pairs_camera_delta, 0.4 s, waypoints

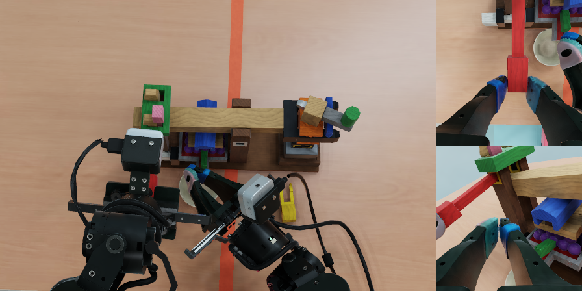R -34 39 825, -70 -69 18, 66 -54 52, 0. L -89 67 797, 3 -15 99, 99 10 -2, 17. Camera 914, 0 -29 -96

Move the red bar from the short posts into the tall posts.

R: position x=+0 y=+0 z=+0 rotation rx=-0.1 ry=+0.0 rz=+0.0 | L: position x=+0 y=-8 z=-5 rotation rx=+1.0 ry=+0.1 rz=+0.0 grip=-3
